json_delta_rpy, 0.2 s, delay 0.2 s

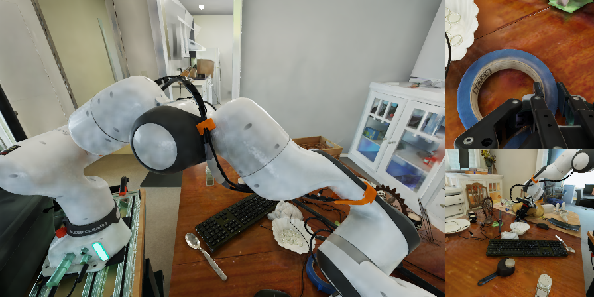R 663 -311 26, 41 49 -77, 76 -65 0, 20. Camera 236 -491 605, 28 85 -45, 95 -32 -2

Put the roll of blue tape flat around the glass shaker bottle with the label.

{"arm": {"position": {"x": 1.7, "y": -4.3, "z": 25.6}, "grip": 0.00}}
